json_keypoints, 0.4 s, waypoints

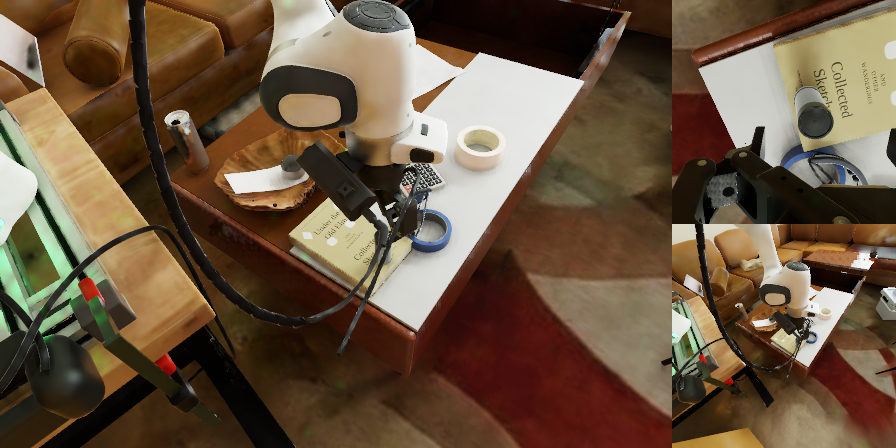R 445 -281 154, -1 0 -100, 16 99 0, 88. Camera 141 -592 699, 36 51 -78, 75 -65 -9
{"arm": {"points": [445.6, -280.9, 273.5, 436.3, -334.4, 153.7, 453.2, -227.9, 153.4]}}

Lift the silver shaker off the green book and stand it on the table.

{"arm": {"points": [448.8, -283.6, 236.5, 439.7, -337.1, 116.6, 456.6, -230.6, 116.3]}}
